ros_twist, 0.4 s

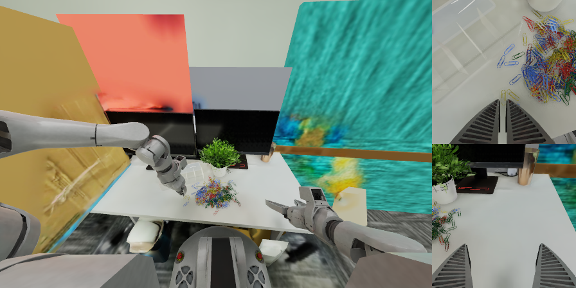R 198 -264 106, 74 3 -67, 2 -100 -2, 119. L 283 199 54, 22 -9 -97, -39 -92 -1, 10. Base. Camera -122 29 603, 85 -1 -52, 0 -100 0

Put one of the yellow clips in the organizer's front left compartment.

right_twist: {linear: {x: 0.000, y: 0.000, z: 0.000}, angular: {x: 0.00, y: 0.00, z: 0.00}}
right_gripper: {position: 0.119}
left_twist: {linear: {x: -0.015, y: 0.002, z: -0.036}, angular: {x: -0.04, y: -0.05, z: 0.00}}
left_gripper: {position: 0.011}
cmd_vel: {linear: {x: 0.000, y: 0.000}, angular: {z: 0.000}}
